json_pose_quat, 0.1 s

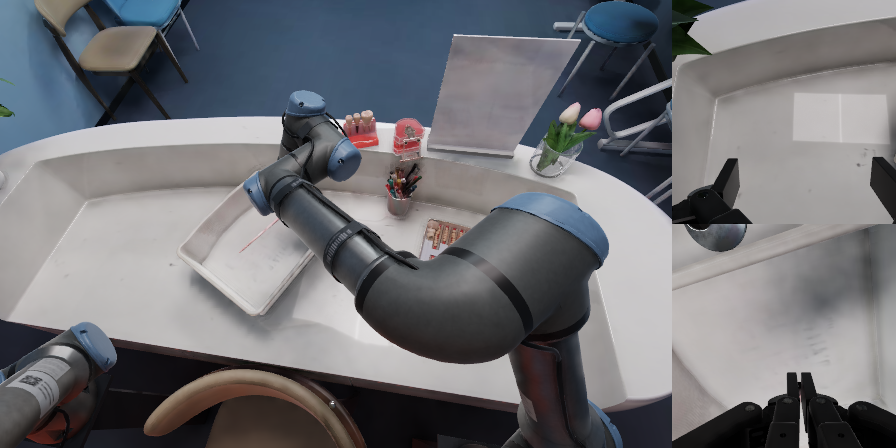R 517 27 135, -28 29 -91, -71 -71 0, 4. L 373 535 425, 48 1 -88, 1 -100 -1, 88. Camera 89 -236 869, 48 14 -86, 15 -99 -7
{"right": {"position": [0.517, 0.027, 0.135], "rotation": [0.080, -0.904, 0.375, 0.191], "gripper": 0.004}, "left": {"position": [0.373, 0.535, 0.425], "rotation": [0.007, -0.969, -0.002, -0.249], "gripper": 0.088}}

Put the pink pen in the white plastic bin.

{"right": {"position": [0.516, 0.042, 0.084], "rotation": [0.078, -0.904, 0.375, 0.191], "gripper": 0.000}}
